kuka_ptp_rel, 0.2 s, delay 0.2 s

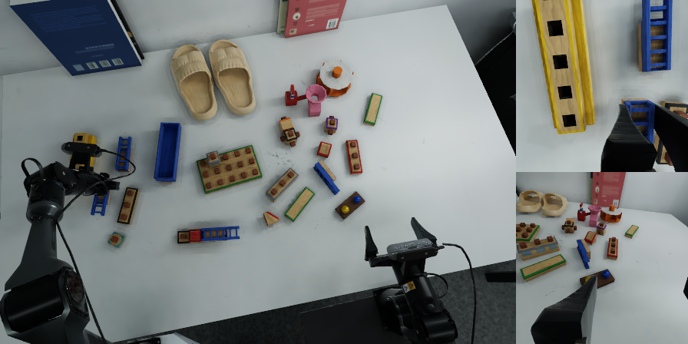R joints -1 0 2 -4 23 -1, 172 -310 122, 92 -7 -38, -3 -99 11, 100. L joints 12 114 -81 -11 49 33, 430 354 48, 23 -8 -97, -29 -96 1, 31. Camera 118 13 930, 29 -6 -96, -19 -98 0

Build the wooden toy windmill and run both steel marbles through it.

L: PTP_REL {A1 0.01, A2 -0.06, A3 0.05, A4 0.03, A5 0.01, A6 -0.02}
L: GRIP(17.6)
